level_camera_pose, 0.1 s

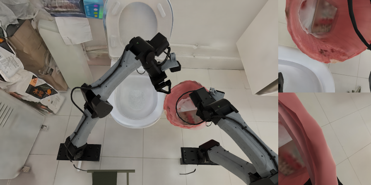R 353 717 269, 48 79 37, 84 -29 -47, 6. L 122 623 362, 54 82 -18, 18 -32 -93, 97. Camera 1245, 1 89 45, 100 -1 0
R588679317548579537584471453006 L531656341554582482518468407097

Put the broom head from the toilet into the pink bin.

R588679317548579537584471453000 L530655339554582480516466407098
